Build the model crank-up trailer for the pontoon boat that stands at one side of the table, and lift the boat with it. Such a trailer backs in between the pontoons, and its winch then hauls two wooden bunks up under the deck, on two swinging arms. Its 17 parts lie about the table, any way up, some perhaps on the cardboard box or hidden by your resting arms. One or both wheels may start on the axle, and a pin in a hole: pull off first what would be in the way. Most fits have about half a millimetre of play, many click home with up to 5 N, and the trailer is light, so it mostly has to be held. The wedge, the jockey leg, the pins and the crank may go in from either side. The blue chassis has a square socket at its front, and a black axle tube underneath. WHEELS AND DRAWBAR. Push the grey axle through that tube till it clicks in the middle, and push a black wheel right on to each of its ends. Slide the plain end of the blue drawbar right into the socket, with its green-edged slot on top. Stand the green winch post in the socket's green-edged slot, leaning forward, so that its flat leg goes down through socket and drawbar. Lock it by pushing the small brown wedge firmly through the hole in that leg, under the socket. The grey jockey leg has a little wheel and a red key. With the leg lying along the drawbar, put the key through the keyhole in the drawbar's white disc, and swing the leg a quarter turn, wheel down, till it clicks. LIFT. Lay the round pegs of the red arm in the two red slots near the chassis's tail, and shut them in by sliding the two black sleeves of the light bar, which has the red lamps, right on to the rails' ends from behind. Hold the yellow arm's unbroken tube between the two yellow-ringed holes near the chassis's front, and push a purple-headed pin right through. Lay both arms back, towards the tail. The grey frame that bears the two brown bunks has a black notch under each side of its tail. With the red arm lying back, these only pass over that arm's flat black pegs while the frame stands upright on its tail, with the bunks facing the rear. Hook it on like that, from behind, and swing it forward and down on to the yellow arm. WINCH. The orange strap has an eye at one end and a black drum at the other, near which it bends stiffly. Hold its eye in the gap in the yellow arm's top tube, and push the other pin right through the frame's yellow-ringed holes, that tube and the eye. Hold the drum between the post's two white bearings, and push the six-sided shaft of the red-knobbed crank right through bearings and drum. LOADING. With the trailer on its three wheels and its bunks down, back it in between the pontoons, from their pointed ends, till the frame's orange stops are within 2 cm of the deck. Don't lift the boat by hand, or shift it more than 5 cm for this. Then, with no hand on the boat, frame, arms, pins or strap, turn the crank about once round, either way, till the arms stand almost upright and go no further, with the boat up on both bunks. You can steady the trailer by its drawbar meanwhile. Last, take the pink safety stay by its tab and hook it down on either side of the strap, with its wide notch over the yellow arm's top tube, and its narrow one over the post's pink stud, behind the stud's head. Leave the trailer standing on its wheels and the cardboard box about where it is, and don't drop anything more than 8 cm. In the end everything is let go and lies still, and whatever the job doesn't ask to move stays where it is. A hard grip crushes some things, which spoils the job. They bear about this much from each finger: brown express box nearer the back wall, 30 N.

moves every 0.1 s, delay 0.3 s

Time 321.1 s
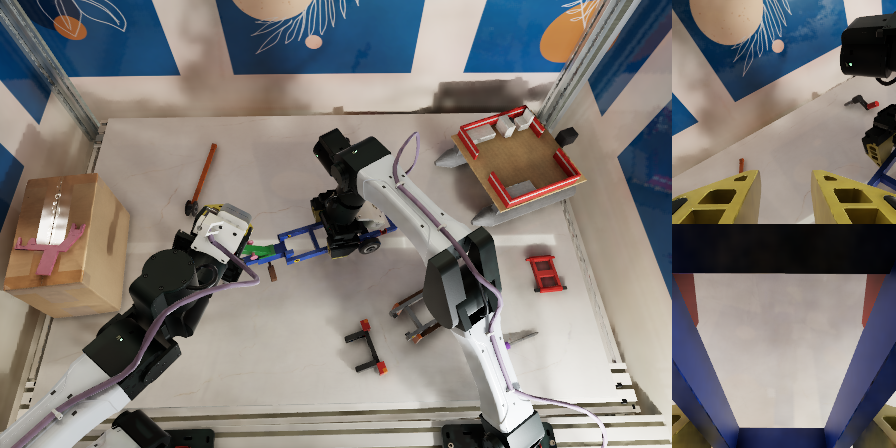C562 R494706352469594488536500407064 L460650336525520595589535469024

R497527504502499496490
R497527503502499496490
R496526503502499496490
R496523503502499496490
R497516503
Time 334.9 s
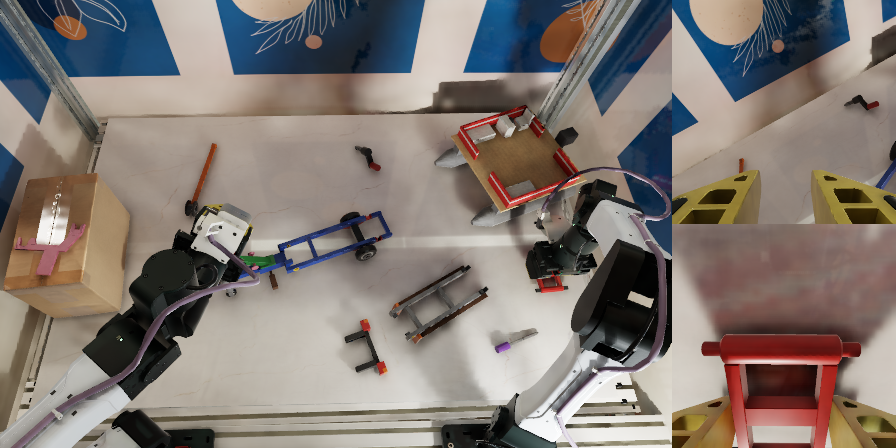C562 R610723340499600499599501511044 L460650336525520595589535469024

R501480502
R501480503
R501482503503500499490
R501487502
R500494500
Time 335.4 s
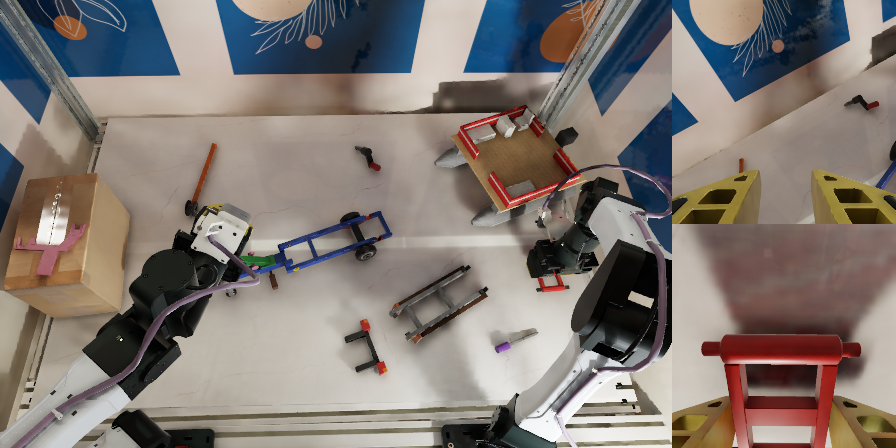C562 R610721340499600498599501511044 L460650336525520595589535469024

hold
hold
hold
hold
hold
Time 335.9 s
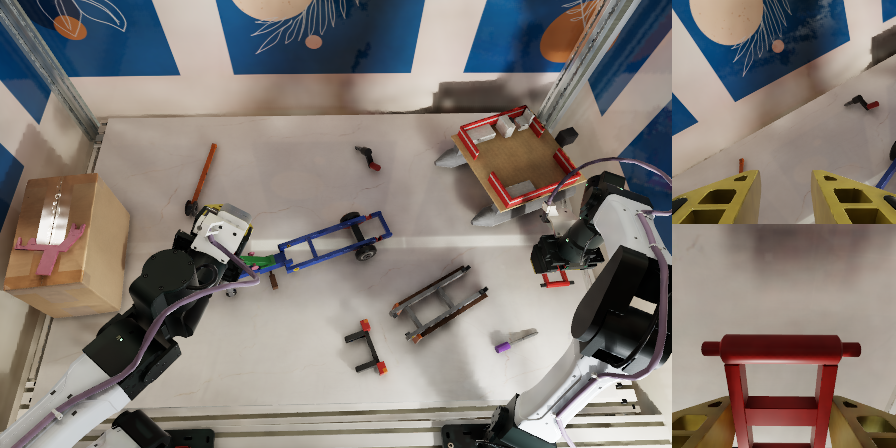C562 R610717341500600500599500511044 L460650336525520595589535469024

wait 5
R492493501501502501490 L507503498499504501540
R485485501502505502490 L514505495497508502540
R475476499504509504490 L521509493496512504540
R464469498505513505490 L526512491494515505521
R463472497505512506490 L526513491493515506511
R459478493503514509490 L528514489492516506500
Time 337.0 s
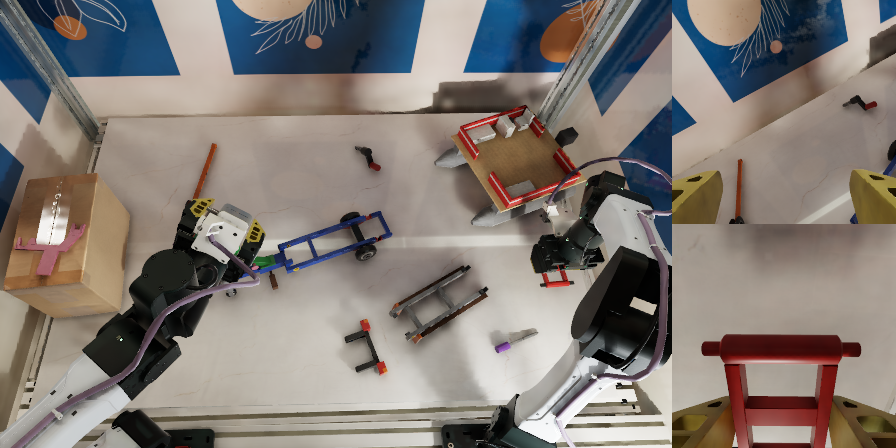C562 R610715341500600501600500509045 L461650336527520594588534468069

R456484489501516511490 L528515488492517507500
R454485488500517512490 L529517487492518507500
R451482489500518513490 L530518486491519508500
R451481490501519513490 L531519485491520508500
R453483489500518513490 L530517485491519508500
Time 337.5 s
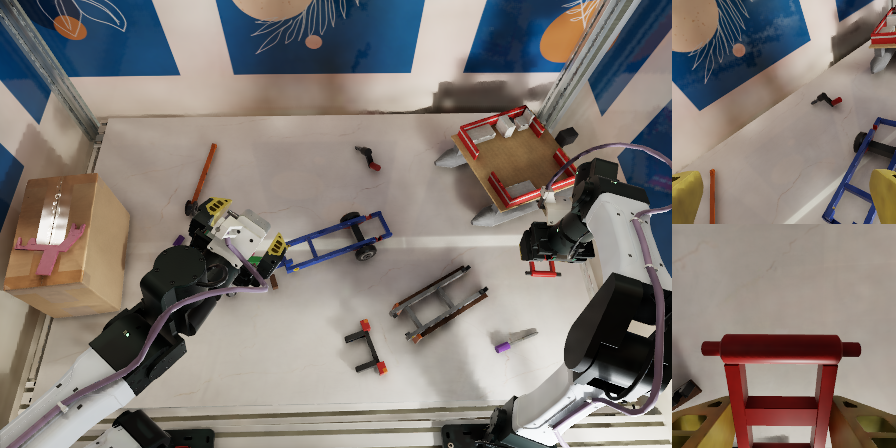C562 R598704341498600509600503495045 L469653334540526588581534453084

R452485489499518514490 L530518483491520508500
R452485489498519515490 L531518483491520508500
R455487489497518515490 L529518483491519508500
R454487489496518515490 L529519482491520508500
R452487489496518516490 L529519481491520508500
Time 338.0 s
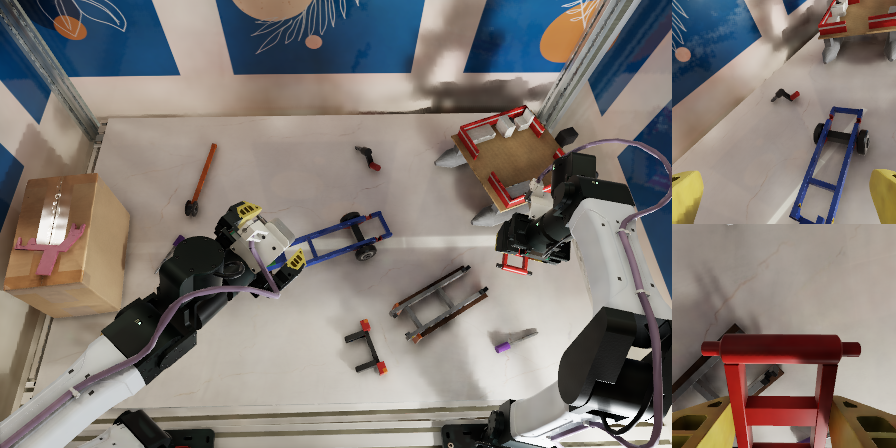C562 R582695340489598515596514478045 L479658331554536576568534436084

R455488490496517515490 L527518482491519508500
R454487490495517516490 L527518482491519507500
R453487490494518516490 L525517482491519507500
R457488491494516515490 L522516482492517506500
R455487492493517515490 L519515482493515506500
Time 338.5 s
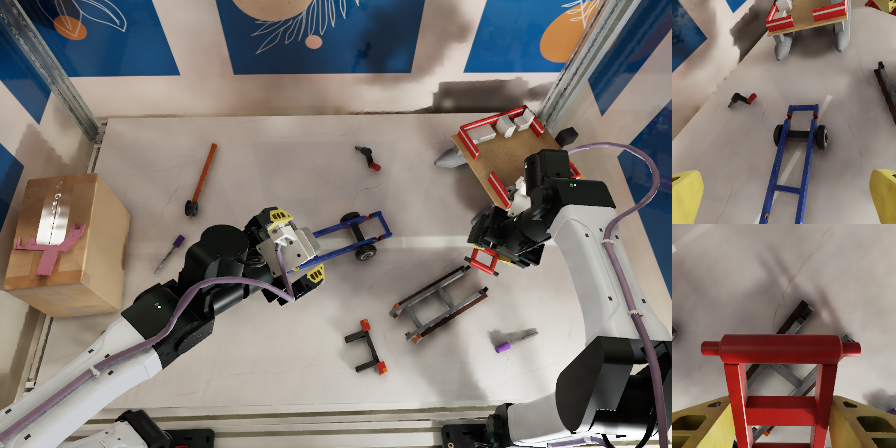C562 R567688338478596517588527461045 L489662328565545562553532421084

R454485493492517516490 L517514483493514506500
R458485494493515515490 L514512485494512505500
R456483495493516516490 L509510487495509504500
R454481496492516516490 L505509488496507504500
R458481498494514515490 L504508489496506503500
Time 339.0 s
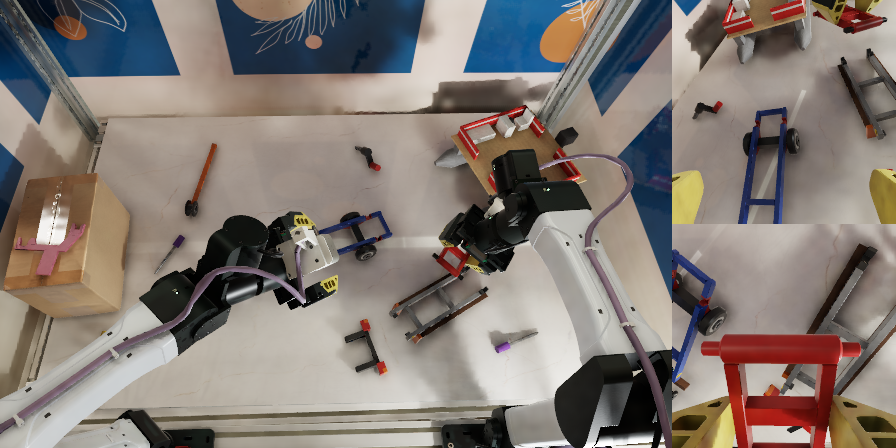C562 R551685335468594515576535445045 L496665326571551549539529413084

R455481499493514515490 L503508490496506503500
R453483499491515516490 L503507490496505503500
R458485500492513514490 L503507492497504503500
R455486502490513515490 L502505494498503502500
R455489504489513515490 L501503497
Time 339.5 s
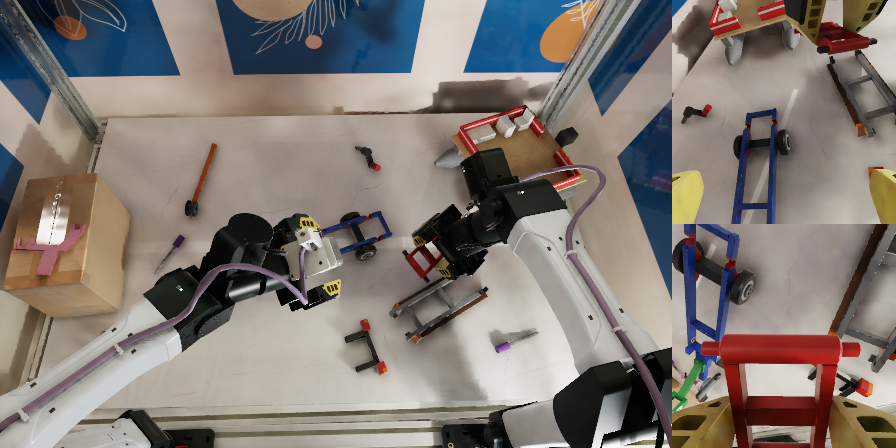C562 R537681331458590511561537430045 L497666324572553545535528411084

R456491505490512514490
R459496505490510513490
R463497505490509512490
R466497506492508511490
R469497507493506510490
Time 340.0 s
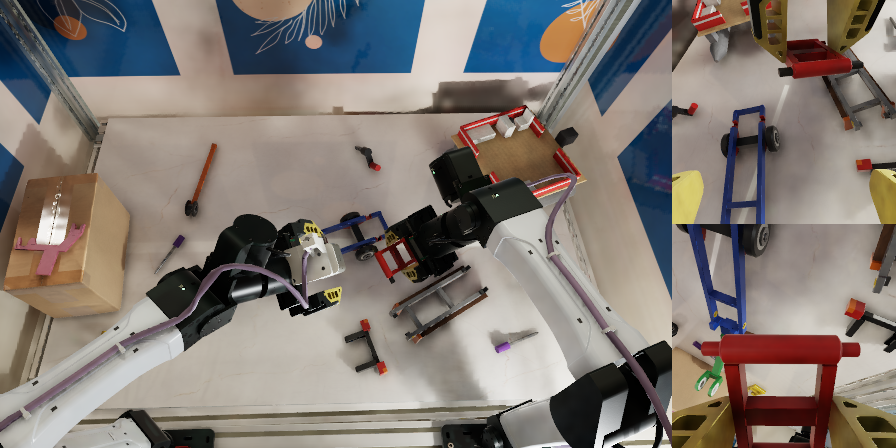C562 R523677329449586507547534418045 L498668322572556541531526409084

R474496507495504508490
R477498507496503508490
R479500506497503507490
R479501505497502507490
R478504504496502507490
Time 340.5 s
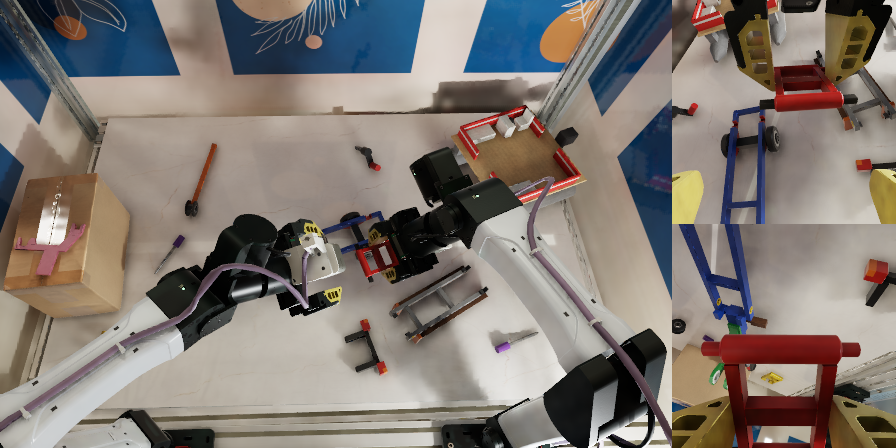C562 R516677328444583503537528412045 L498668322572555541531526409084

R479506504495501506490
R481506503495501506490
R484506503496501505490
R486503503498500505490
R487503503498499504490
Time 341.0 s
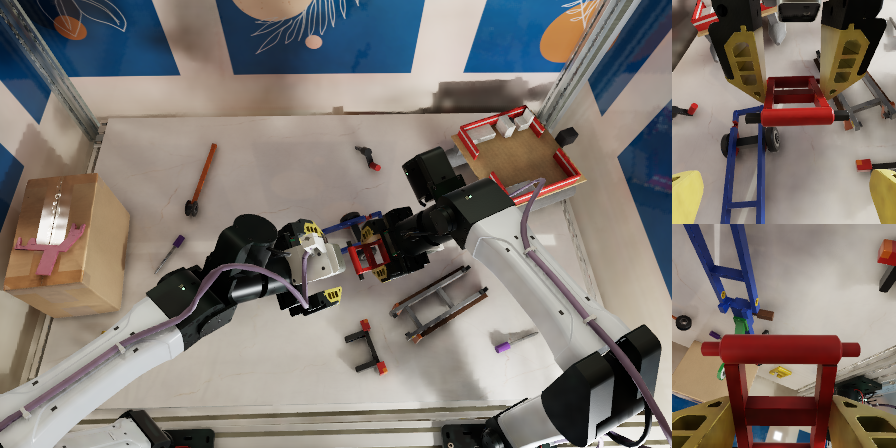C562 R513677329442581503534527410045 L498668322572556541531526409084

R488504502498499504490
R488504502498499504490
R490503502499499504490
R493502501
R497502500
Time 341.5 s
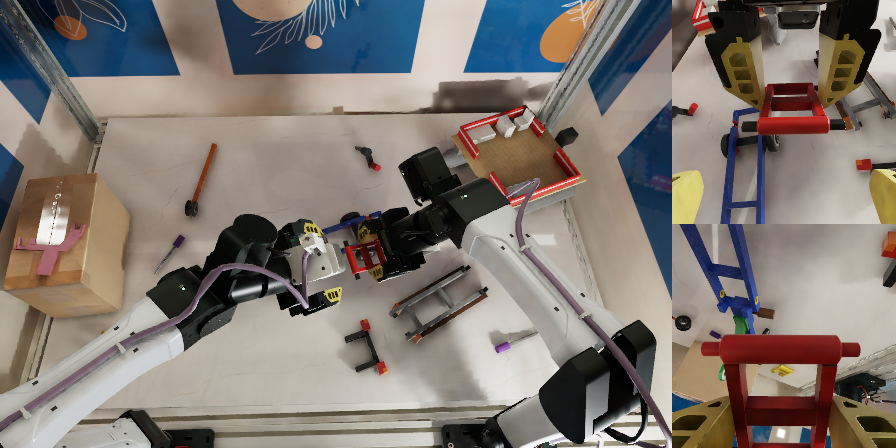C562 R511678329441581502532526409045 L498668322572556541531526409084

R499503499
R501504499
R501504499
R501503499
hold
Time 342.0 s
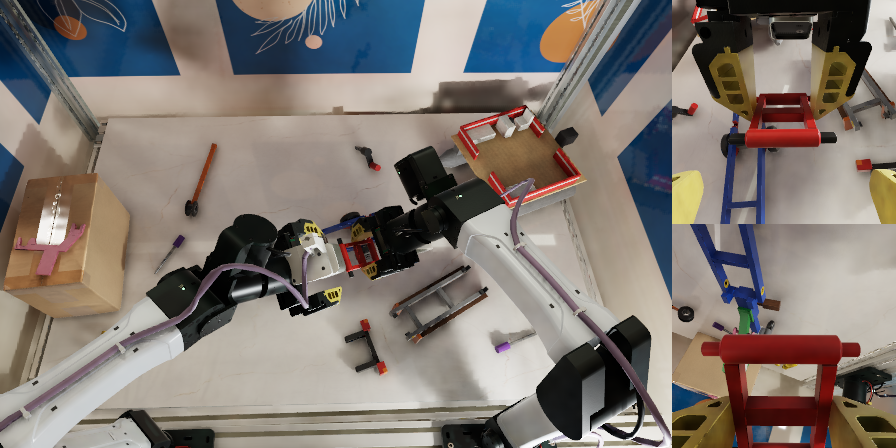C562 R508678330438578502532527409045 L498668322572556541531526409084

hold
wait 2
L505503504
L510507508500499500500
L509507507
L510506506
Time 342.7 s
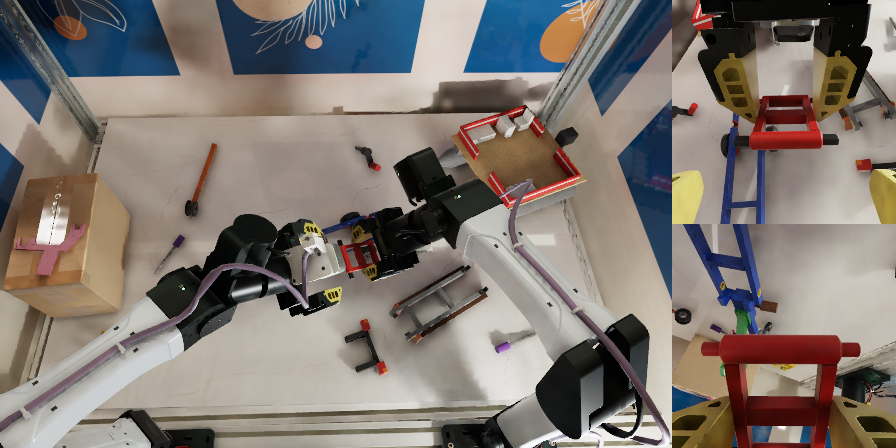C562 R509679329438578501532526409045 L498668322572556541531526409084

L510503506
L511503507
L510504507
L507501505
L507499505502498499500
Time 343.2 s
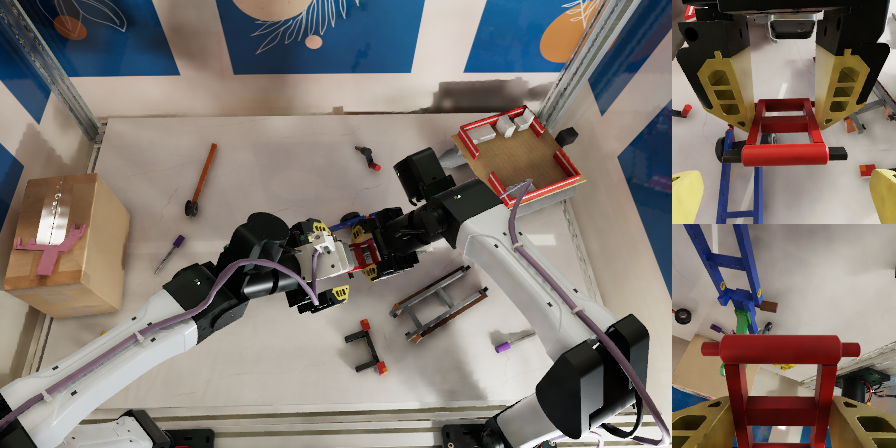C562 R509679329438578501532526409045 L501672324572557540530526408084

L507499505
L508501506
L507503506
L505501504
L503499503
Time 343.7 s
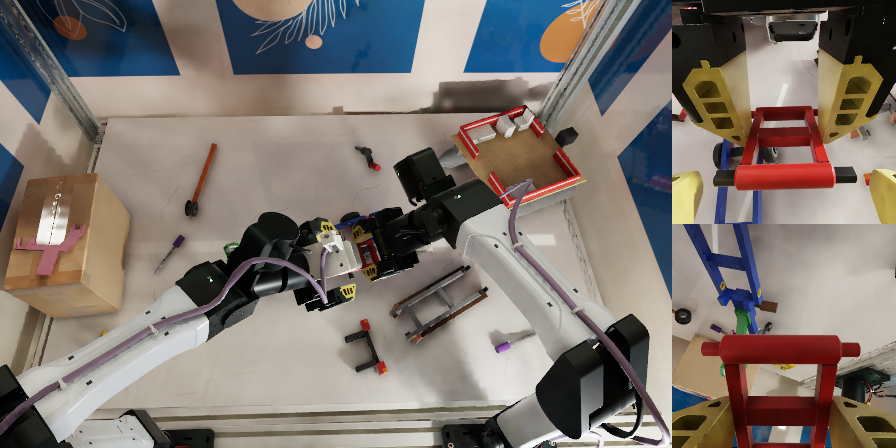C562 R509679329438578501532526409045 L504673326572556540530526408084

L502497502
L502498502
L502498502
L501498502
L501499501
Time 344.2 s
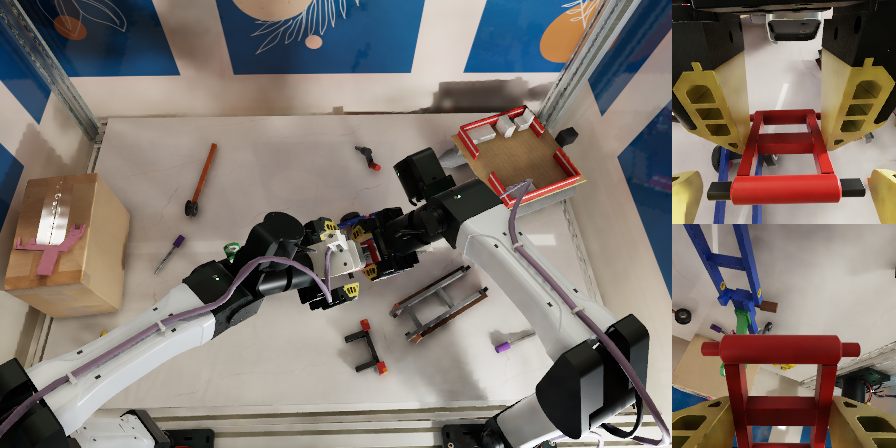C562 R509679329438578501532526409045 L505675327572557540530526409084

hold
hold
hold
hold
hold
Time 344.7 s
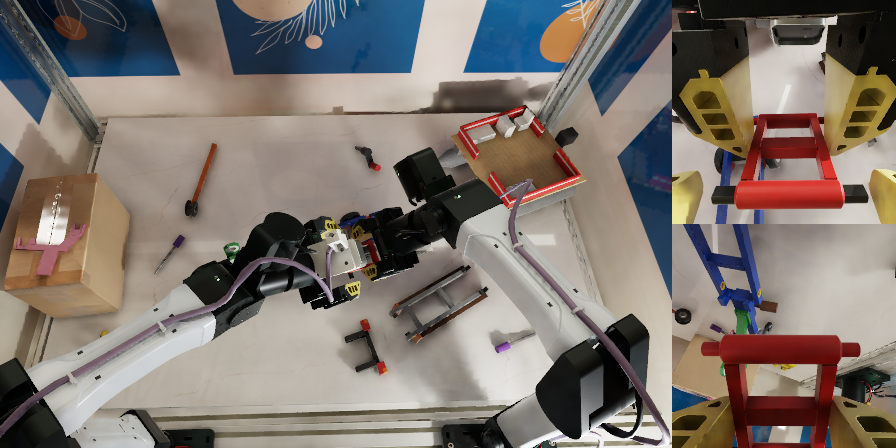C562 R509679329438578501532526409045 L505674327572556542532527409084

L500501500499500500460
L500501500499500500460
L500500500500500500460
L500500500500500500460
L500501500500500500460
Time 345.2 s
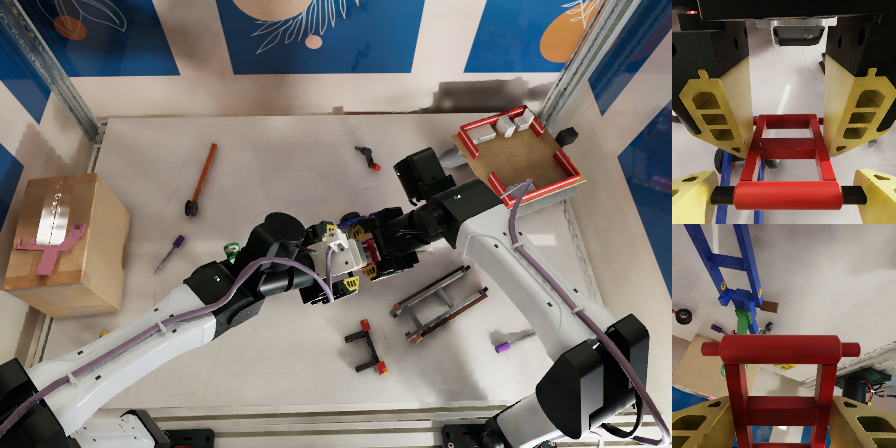C562 R509678330438578501532526409045 L506674327572556542532527409067

hold
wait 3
R501500499500500500514
R501500499500500499512
R501500499500500500510
hold
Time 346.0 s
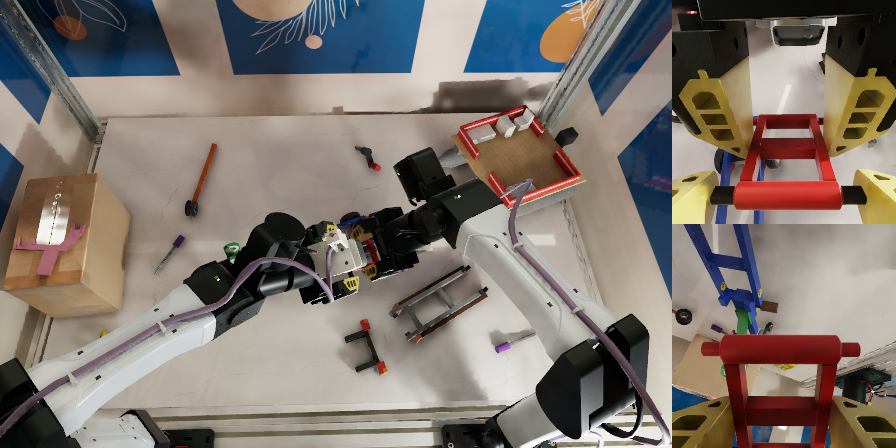C562 R509679330438578501532526409045 L506674327572556542532527409067

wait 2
R507491500
R514483500
R519475501
R520468502
R514472501
R507479499
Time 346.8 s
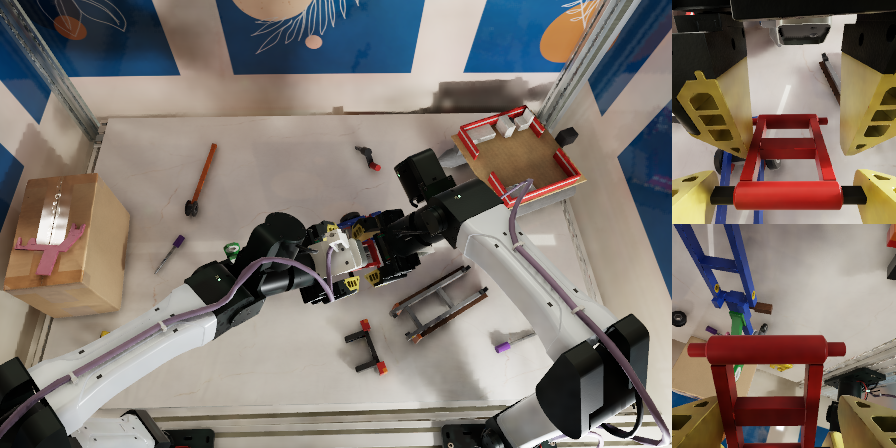C562 R510678329439579499533524409056 L506674327572556542532527409067

R503484498
R501484500502500503500
R500484501503500503500
R500483502503500503500
R500485502503500503500
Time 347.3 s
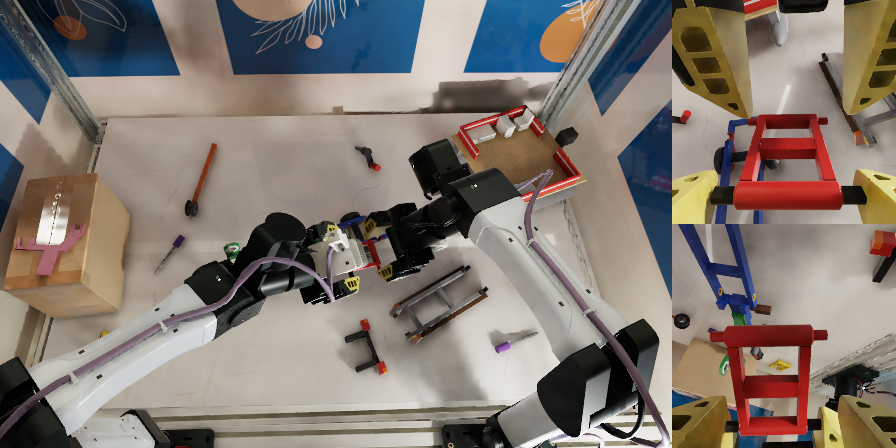C562 R514675329441580499533523408056 L506674327572556542532527409067

R500490501502500503500
R500495499
hold
hold
hold
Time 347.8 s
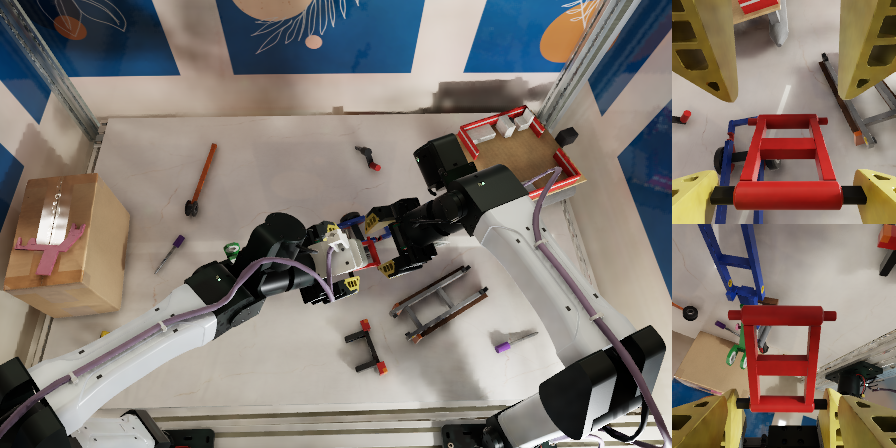C562 R514671329439579501532527409056 L506674327572556542532527409067

hold
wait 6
R506493500 L492499510
R512485500 L485499520500499500490
R516479491501499500500 L479499529
R516478481503497499500 L476499535
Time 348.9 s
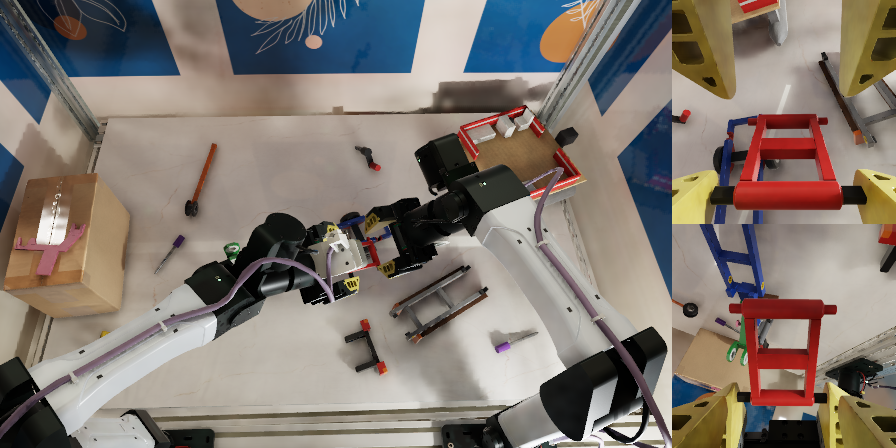C562 R514670329438578501532527409056 L506674327572556542532527409067

R511485478501497499500 L487499524499504500490
R510490469504495497469 L494498517499506500490
R510497463505493496469 L498498510499507500490
R510502458506492495485 L496499511498506500490
R511511455508489492500 L496501509498505501490
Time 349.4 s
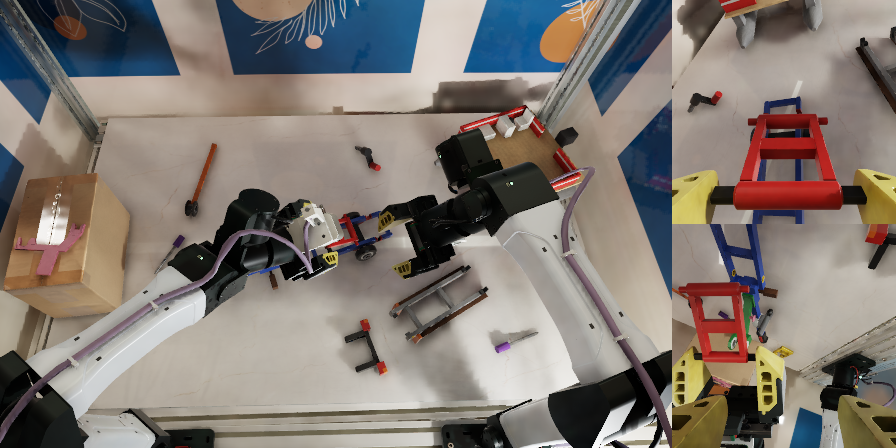C562 R519663326438578504533531411048 L496674339569555547538528412067

R512518457510487489500 L500502503497505501490
R512521467509489488500 L503502498497505501490
R513525472511487487500 L503502498496505501490
R514530474513486486500 L503502498496504501490
R514536475515483485500 L503502498496504501490
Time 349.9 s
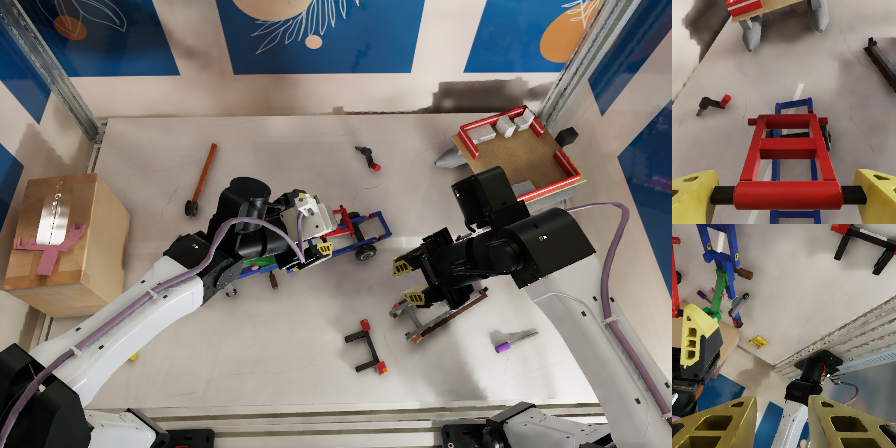C562 R523661309439579505544539419025 L494674342570554546536529411067

R514535480517482485500 L501503499497503501490
R511534490519482485500 L500503498498502501490
R509535496519482485500 L499503499
R507535501519481485500
R506534505519481485500
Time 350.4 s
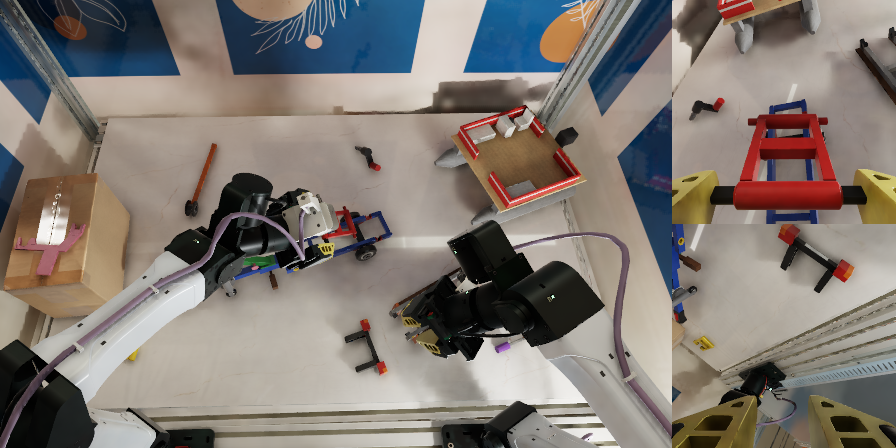C562 R528671294449586503565541436025 L495674342572555543533527410067

R504533509520481485500
R503532510520480486500
R501531513520480486500
R500530514519480486500
R497529516519480485500
